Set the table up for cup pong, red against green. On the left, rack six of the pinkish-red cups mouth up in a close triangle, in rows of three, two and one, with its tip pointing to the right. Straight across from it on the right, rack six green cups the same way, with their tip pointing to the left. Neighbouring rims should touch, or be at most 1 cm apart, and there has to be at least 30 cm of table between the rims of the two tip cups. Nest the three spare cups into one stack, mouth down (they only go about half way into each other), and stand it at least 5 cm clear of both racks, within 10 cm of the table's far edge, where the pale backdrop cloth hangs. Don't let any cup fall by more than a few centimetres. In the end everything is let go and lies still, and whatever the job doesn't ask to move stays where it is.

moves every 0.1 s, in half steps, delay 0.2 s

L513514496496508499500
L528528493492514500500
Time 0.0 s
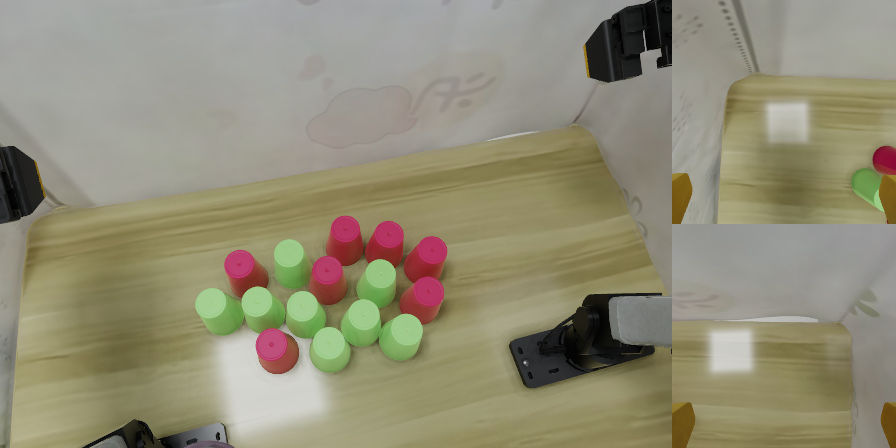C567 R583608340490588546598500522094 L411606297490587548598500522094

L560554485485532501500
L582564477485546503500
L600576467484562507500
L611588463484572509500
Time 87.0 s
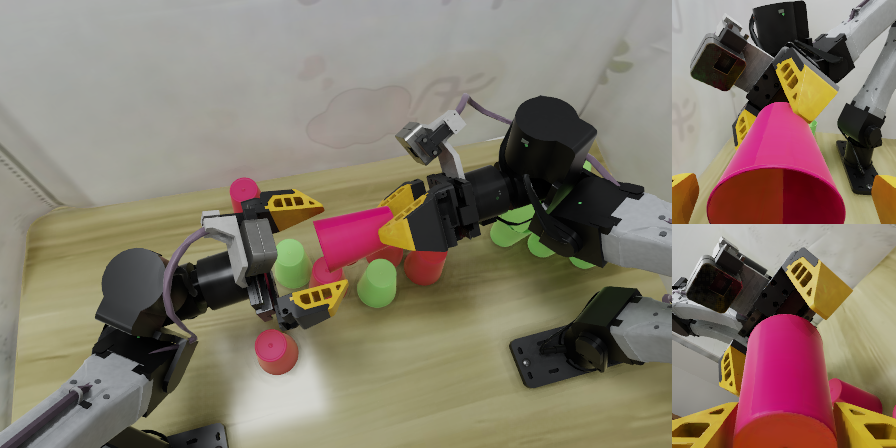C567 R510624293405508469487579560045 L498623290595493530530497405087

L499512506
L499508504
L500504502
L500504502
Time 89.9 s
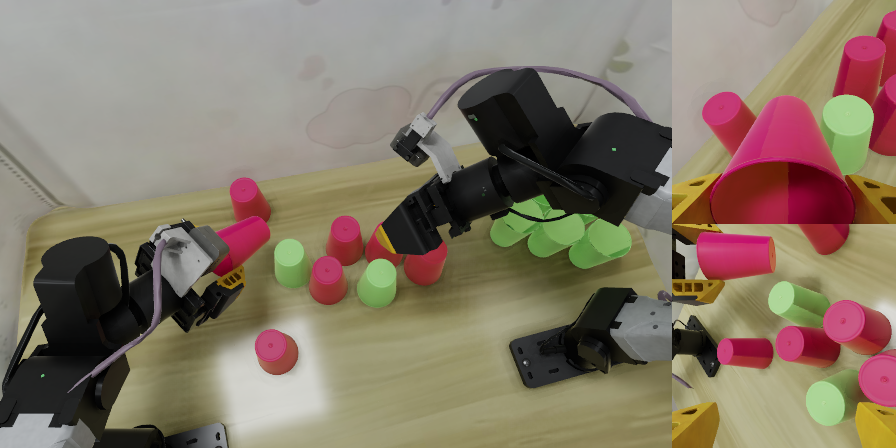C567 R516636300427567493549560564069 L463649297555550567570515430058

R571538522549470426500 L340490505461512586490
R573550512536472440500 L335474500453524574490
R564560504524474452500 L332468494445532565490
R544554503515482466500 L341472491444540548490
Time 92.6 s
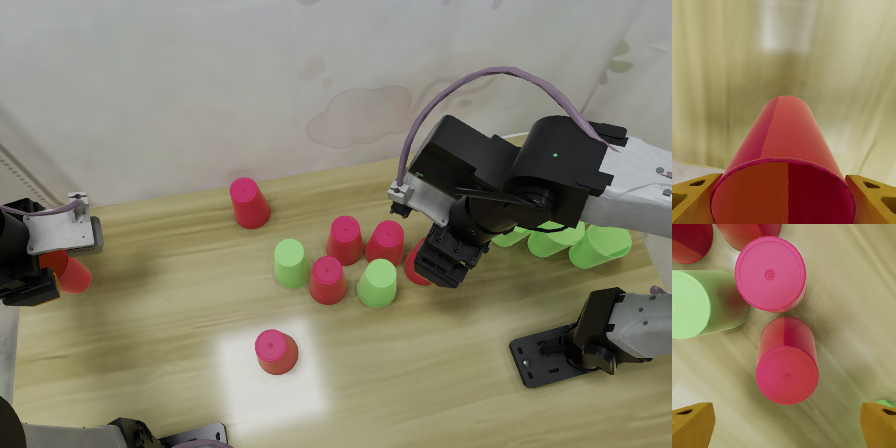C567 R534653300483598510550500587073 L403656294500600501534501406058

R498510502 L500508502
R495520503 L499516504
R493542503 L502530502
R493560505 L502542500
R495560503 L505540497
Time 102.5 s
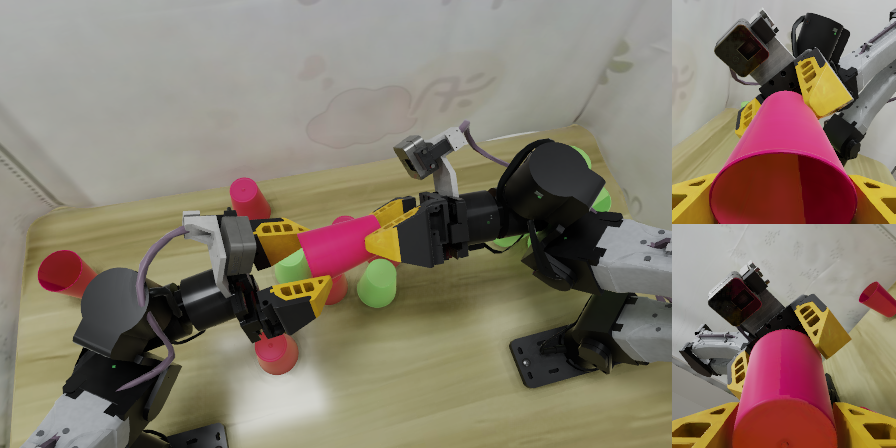C567 R506621290402495479484583554049 L495622286593496536533470411059

R491498504505504487500 L444498514496476511490
R462522486510504469500 L428494516496464520490
R438536472515502456500 L416498524495454527490
R426542463531500445500 L400494531494448540490
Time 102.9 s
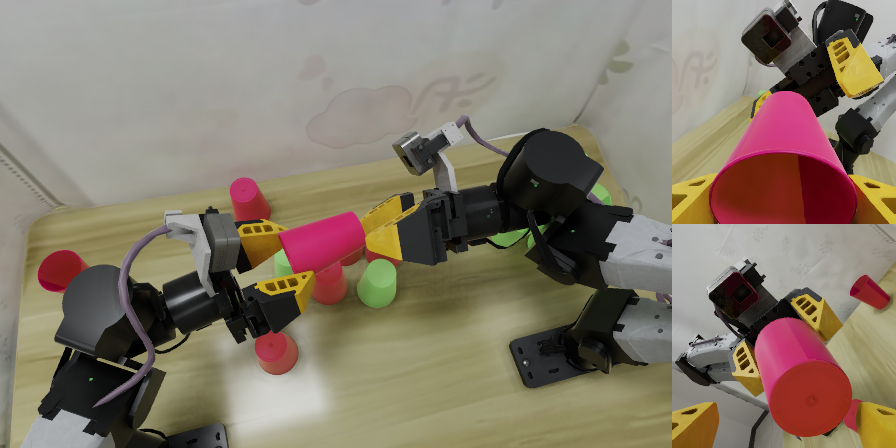C567 R506621291402501480490585552069 L490624287591502542540466415059

R420546470544500439500 L389494535493444547490
R424544473557494436500 L377496533487446558490
R429538478565490437500 L368504527479448565490
R436532483571482440505 L361506522472456570490
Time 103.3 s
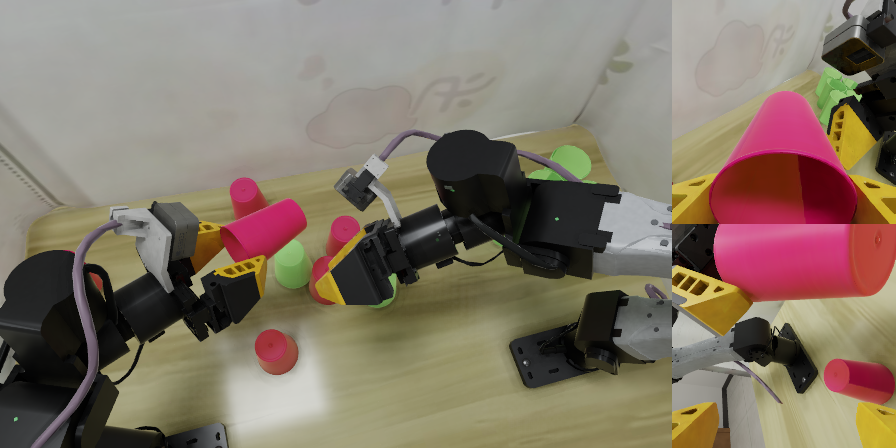C567 R494630280413541473520579557069 L472625290570530564571466438059

R442528487573476441505 L357514515463462572490
R449526490572468443500 L351520499451472572490
R451524490572462445500 L348522487444480568490
R456536494566460452500 L343522469437488561490
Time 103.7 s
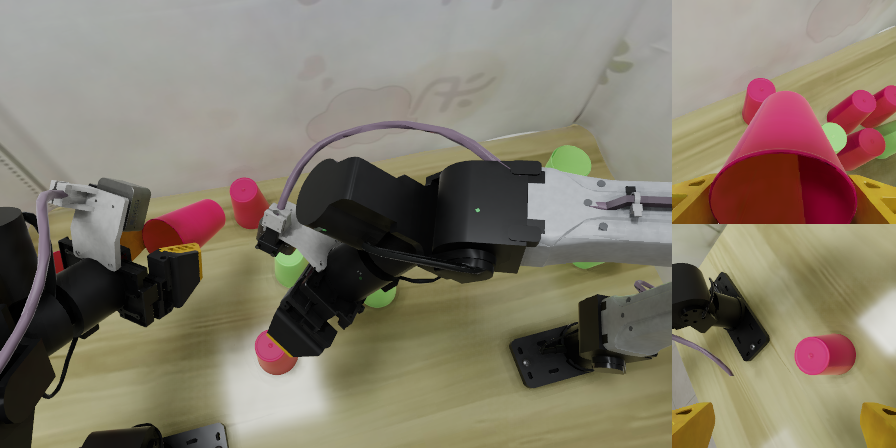C567 R486634272442579479535547581073 L451627292537566566592482466059

R460550494561460457500 L340524452430492554490
R478580500546470464500 L348532436427496539490
R489598502532478472500 L358536423430498527490
R500586508520488480500 L395552424440502515490
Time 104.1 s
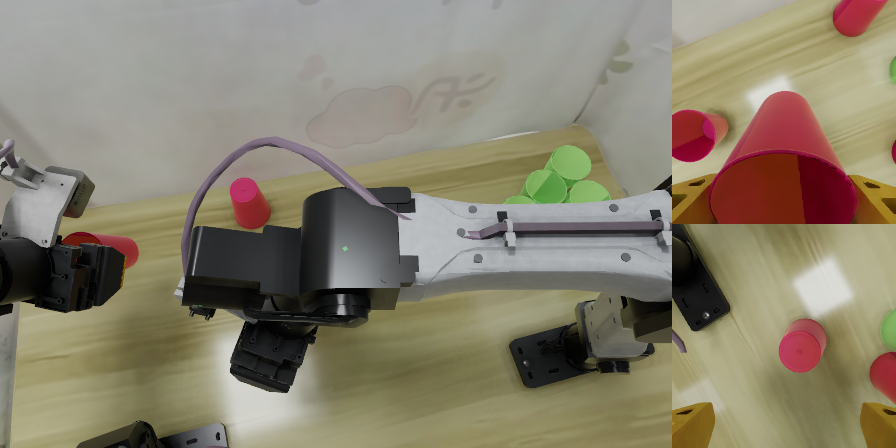C567 R480637268468594493526516595073 L429631288511591539598496480059

R504570509513494486500 L428564429450504505490
R509552506510498490500 L462548454471506502490
R513546505508498489500 L483538470484504501490
R514540503506498489500 L500526482490502498490
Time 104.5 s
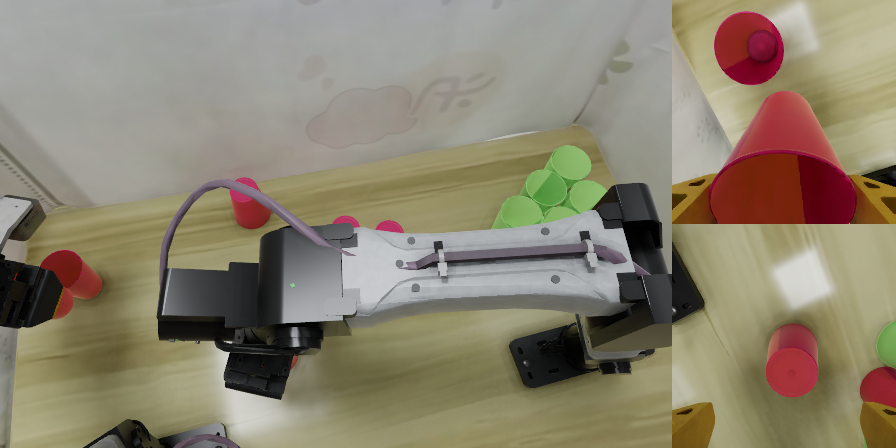C567 R477647267476597500519504598073 L408638278500600506599501483059

R514538503506498489500 L503522484493500497490
R514536503506498489500 L505520483493498495490
R514536503506498489500 L507520483493498493490
R510530500504498491500 L507520483493496493490
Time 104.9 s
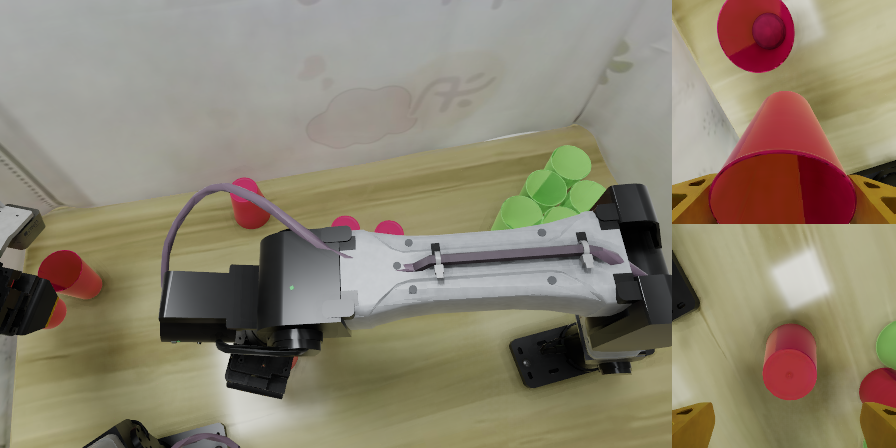C567 R477648268477597501518503598073 L406639276497600503598503481059

R506520501503500494500 L509520485493496493490
R504510501 L508514489495498495490
L505508493
L503504496
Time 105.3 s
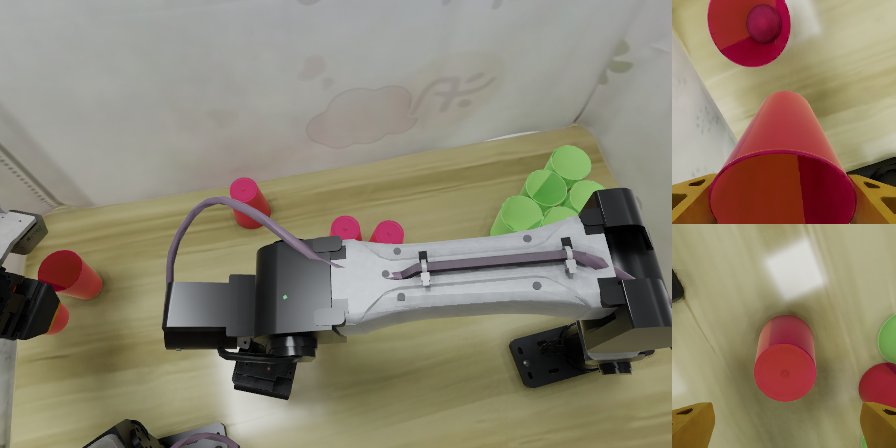C567 R479652268481598503518500598073 L407641275499600501598501481059

hold
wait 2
R496508499 L504512503
R494518499 L503524505
R492540498 L502550513
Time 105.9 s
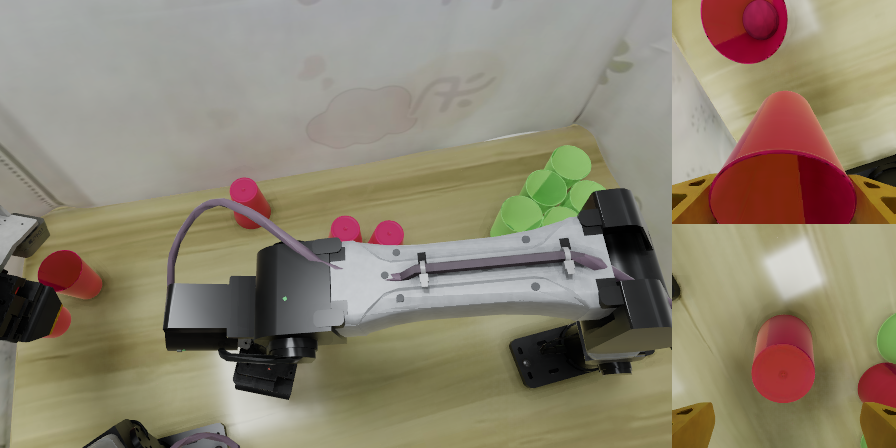C567 R479653268481598504518500598073 L407642274500600500598500481059

R492560498 L501570516
R496566499498500498500 L504586513
R502560498 L506590509
R504536499 L509574508
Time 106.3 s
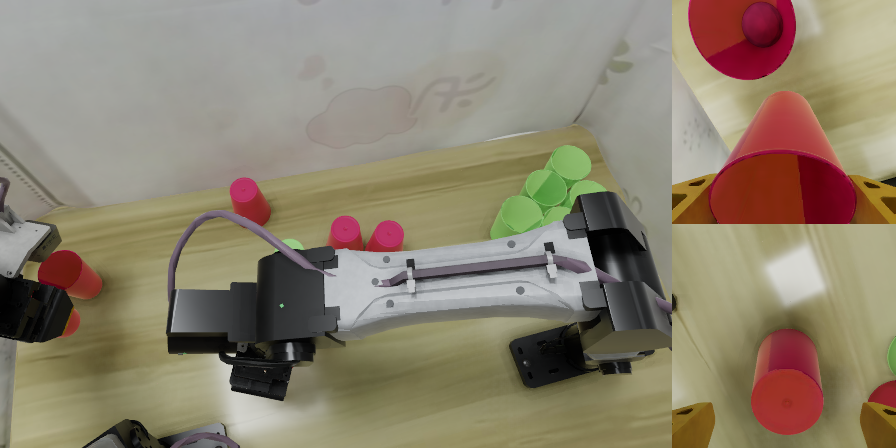C567 R477657268478598503518500598073 L406649276499600501598501482059

R504518501 L509554508
R502508500 L507530507
R500504500 L507514507
R500504500 L507506507
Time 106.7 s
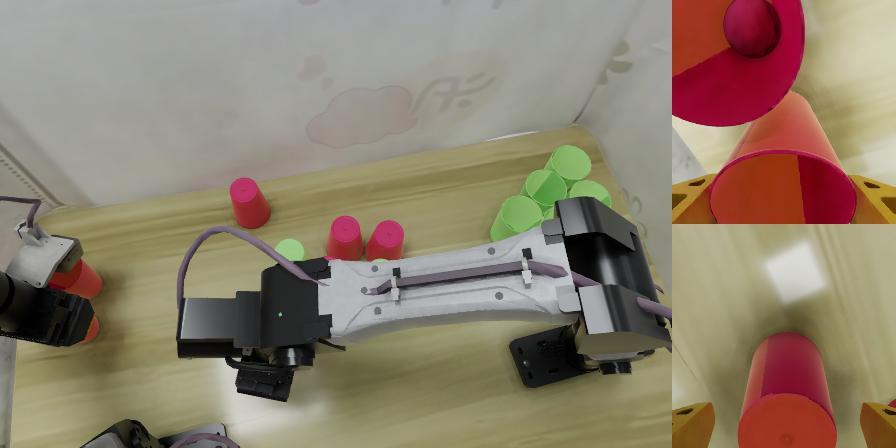C567 R477664268479598503518500598073 L406663276500600499598500482059

L506502509
L507502507
L505502507
L505502507
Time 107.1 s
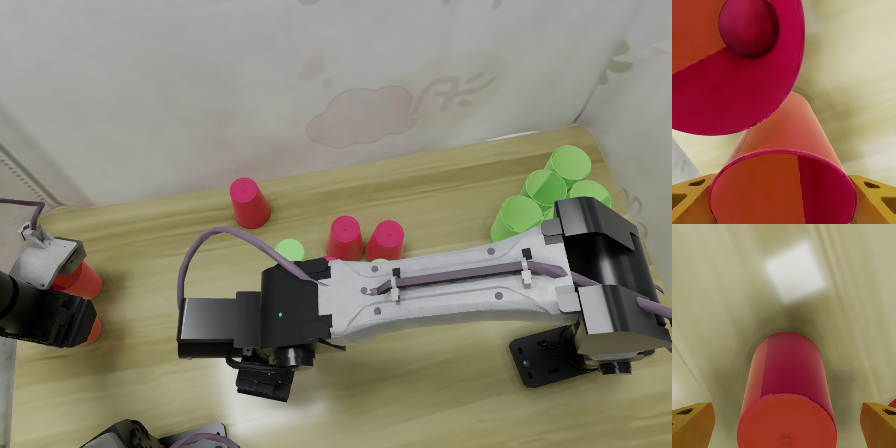C567 R477665268479598503518500598073 L406664276500600499598500482059

L505500507
L503500505
hold
hold
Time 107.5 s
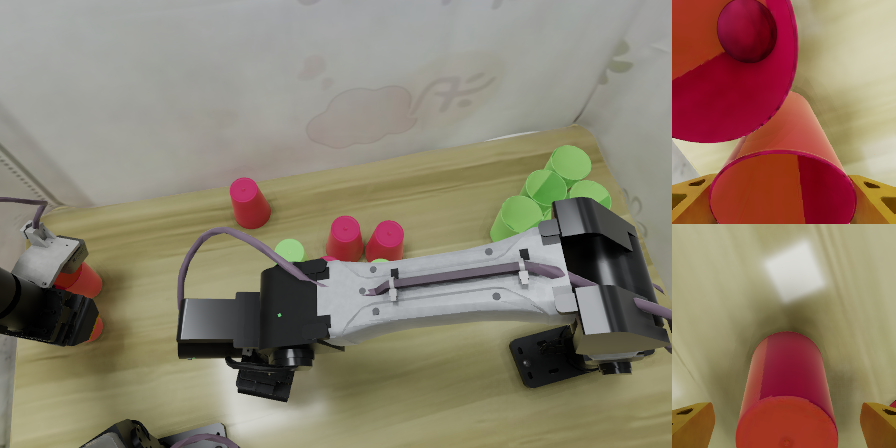C567 R477665268480598504518500598073 L406664277500600499598500482059

hold
L501498504
L501498506
L500498508
L500498508
L500498508
L500498508
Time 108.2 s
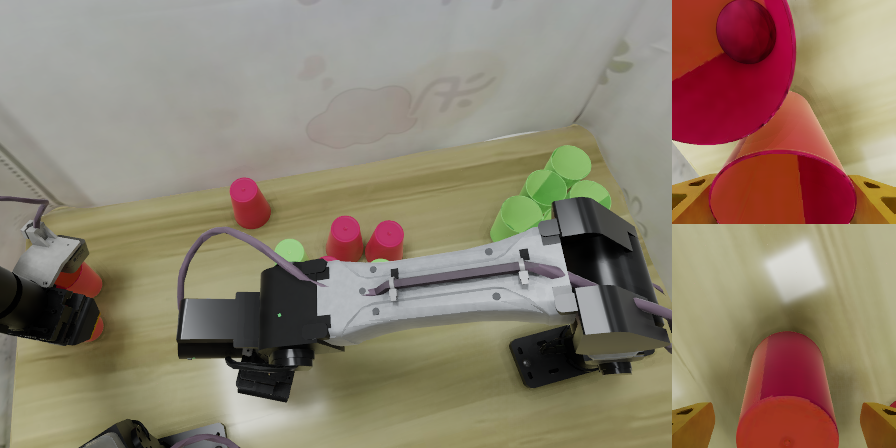C567 R477665268480598503518500598073 L407664277500600499598500482059

L500498508
L500498508
L500498508
L500498508
L500498508
L500498508
L500498508
L500498508
R500500500500500500461 L498484512504500499520
R500500500500500500461 L495470515506500499520
R500478502497504504482 L499440516510500500513
R499458506494508509491 L502414519514500501500
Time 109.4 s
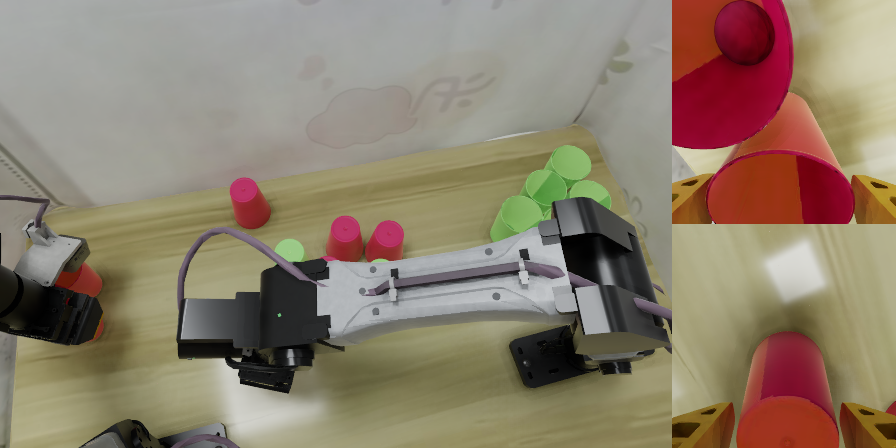C567 R477665268480598503518500598049 L407664277500600499598500482071

R506442509486514522491 L526422515528498501500
R514428513477520534491 L548436515540496502500
R531420518463528552490 L578464519560494495500
R543422521455534563490 L597496523574496488500
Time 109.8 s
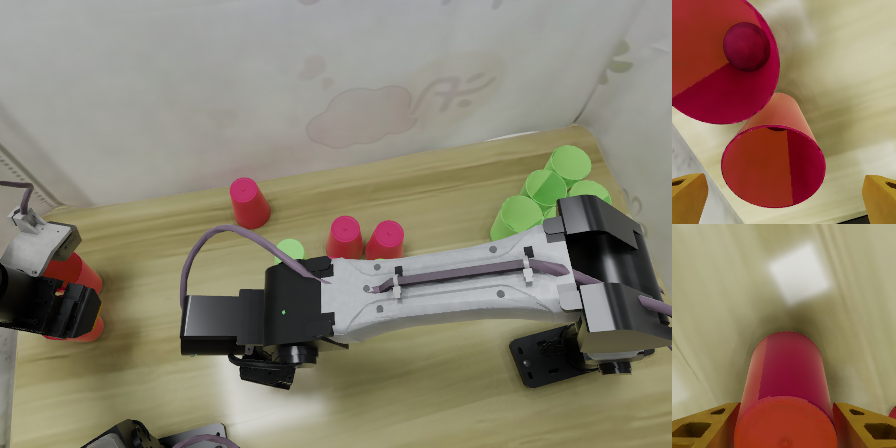C567 R477664268476597500520504598044 L409655279502600507598500482077

R557428521448534565490 L612506522580500477500
R564434519443530564490 L622502520581508469500
R568430519442524566490 L625492518579518460510
R570424520443518570490 L628484515574526455510
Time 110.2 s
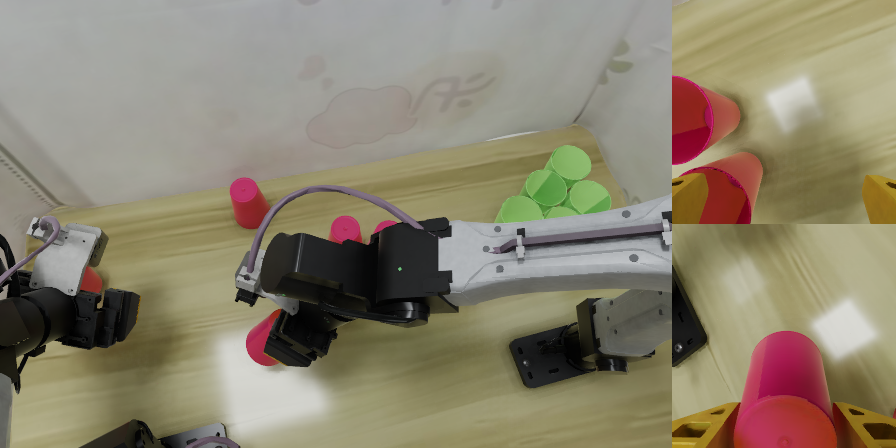C567 R482655273440580490529533590044 L424654284503588548598506482077

R571410524449510574490 L627472507568536452505
R572402526453504574490 L628466501563546451500
R576392529461496574490 L628452492554556453500
R580388530470488572490 L628444482548564454500
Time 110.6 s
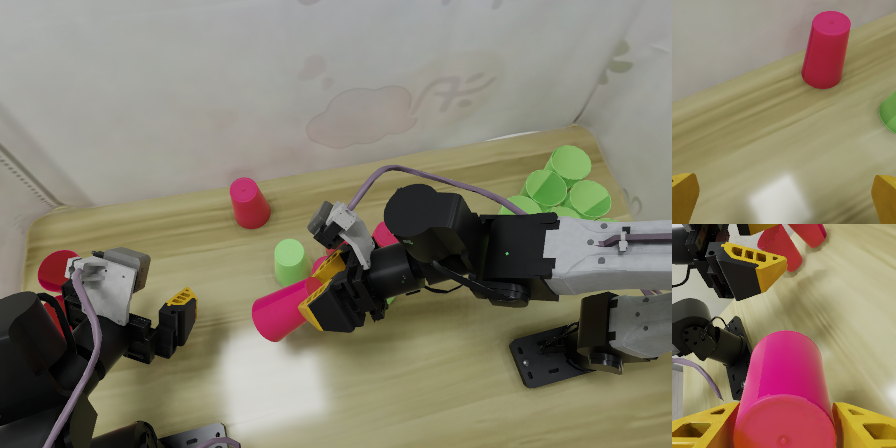C567 R491642281410541484516564576044 L443650288527553580595502468087

R574408519481484553490 L624434469541572459500
R564430506491482537490 L622430461532578461500
R542458492494484521490 L617410454526580470500
R527474487496488511490 L612402451521580478500
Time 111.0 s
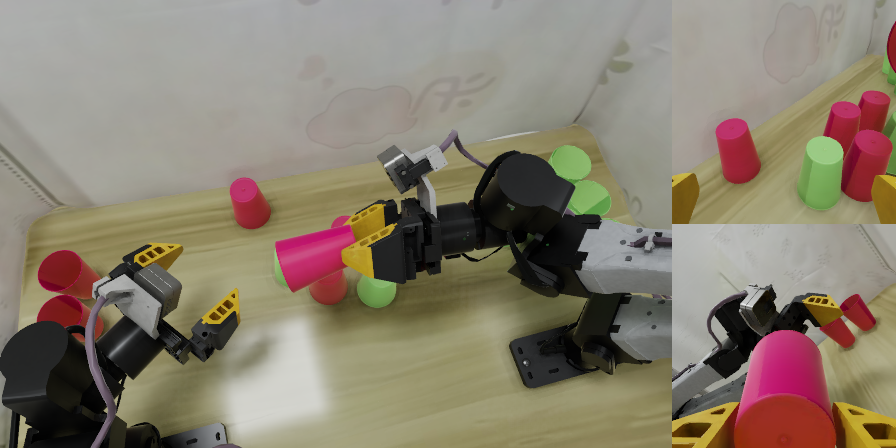C567 R501624289402498483486571569044 L463638288563515576577503436087

R515490487495492503490 L589422460511566484500
R511492494 L569436471508550489500
R511490498 L542462486501528494500
R508490500 L521472496501510496500
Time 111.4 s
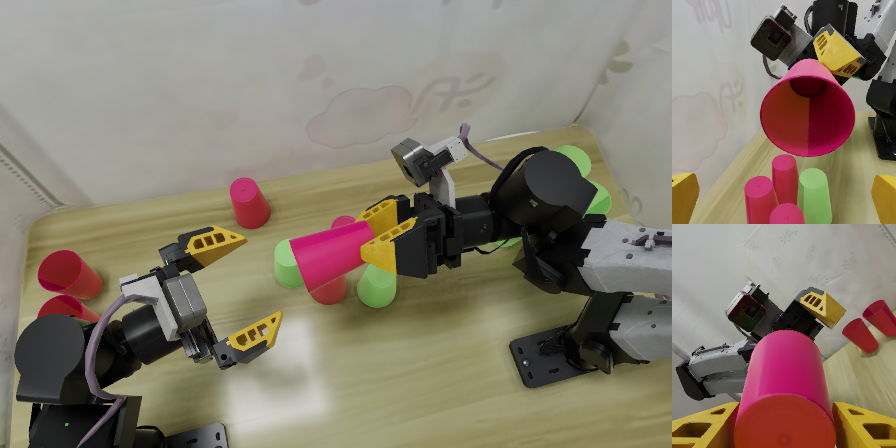C567 R504621288403491477478571567044 L481625281590497544544507411087

R508492500 L506472503
R506490499 L500470508509496498500
R506492501 L498470510509496498500
R502496500 L496470509509494498500
